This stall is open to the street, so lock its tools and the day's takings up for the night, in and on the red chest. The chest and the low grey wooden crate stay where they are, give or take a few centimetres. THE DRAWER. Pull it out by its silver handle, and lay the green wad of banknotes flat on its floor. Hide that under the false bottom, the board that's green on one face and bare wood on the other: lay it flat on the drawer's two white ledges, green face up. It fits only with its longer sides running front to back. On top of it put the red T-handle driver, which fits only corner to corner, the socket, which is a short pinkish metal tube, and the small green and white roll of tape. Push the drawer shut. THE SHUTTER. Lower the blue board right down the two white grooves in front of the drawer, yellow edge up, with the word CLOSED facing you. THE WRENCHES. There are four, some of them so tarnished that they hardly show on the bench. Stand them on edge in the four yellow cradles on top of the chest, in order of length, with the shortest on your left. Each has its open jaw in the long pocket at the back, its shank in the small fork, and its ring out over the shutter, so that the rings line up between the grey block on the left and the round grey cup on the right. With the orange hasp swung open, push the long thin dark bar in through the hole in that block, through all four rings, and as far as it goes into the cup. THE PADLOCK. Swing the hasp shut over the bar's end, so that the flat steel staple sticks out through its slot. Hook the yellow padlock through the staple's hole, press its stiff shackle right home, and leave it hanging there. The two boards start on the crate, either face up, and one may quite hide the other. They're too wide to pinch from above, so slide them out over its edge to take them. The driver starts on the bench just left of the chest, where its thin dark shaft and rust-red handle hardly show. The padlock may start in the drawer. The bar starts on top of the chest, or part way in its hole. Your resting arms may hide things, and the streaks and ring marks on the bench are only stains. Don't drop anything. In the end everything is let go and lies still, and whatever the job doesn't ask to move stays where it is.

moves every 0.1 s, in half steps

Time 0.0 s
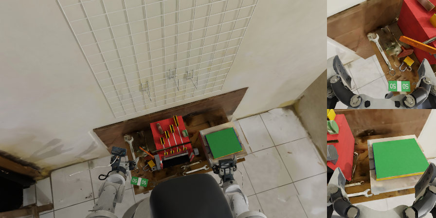C566 R572820327488529595599498513126e588770195 L449811325511557582599501485126e419760200

R495478518491492490500 L510502507496512504500
R490458539481486481500 L521504515492526506500
R492448541489488485500 L515502515494522506500
R491448543491486485500 L513504515494522506500
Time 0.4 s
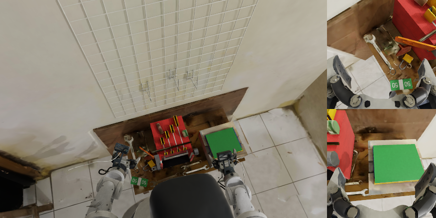C566 R570815332484541590597491521126e593771200 L452812327521561577596504471126e415760205

R489456547483482479500 L523508515490530509500
R492456541493488484500 L513502515494520506500
R490462541493486484500 L515500517494520506460
R487474545483482477500 L523508515490530509460
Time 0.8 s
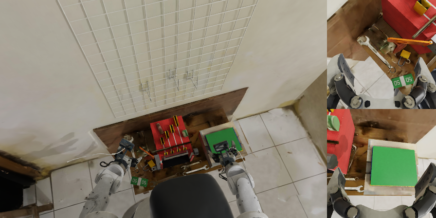C566 R569811338482552583593483531126e598774208 L456813328529566570590505457115e410761212

R488458565488478471500 L523504523491534511460
R486464565488478471500 L523506523489534511460
R488482561488478471500 L526504525490534509460
R488486563490478471500 L524504525490534509460
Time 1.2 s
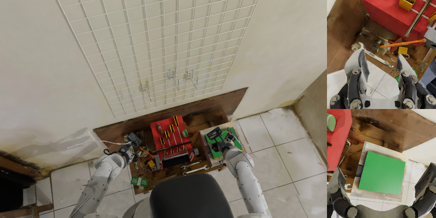C566 R566805351482566573580467550126e604777231 L462815332542574553574506433047e406761227

R490498561490478469500 L523506523491534511460
R492502561492476468500 L524506525491534511461
R493514556492476468500 L524506525489534511476
R497520556492476468500 L524504525491534511494
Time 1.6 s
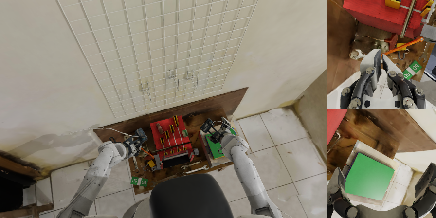C566 R564807362486574566561454564126e604775249 L466816336547581535554505416000e406761242

R497526554492476468500 L527504524490534509500
R497528552494476470500 L527506522488534509500
R497536548494474470500 L526508525490530509500
R499540548492474470500 L523508523492528506500e507474578
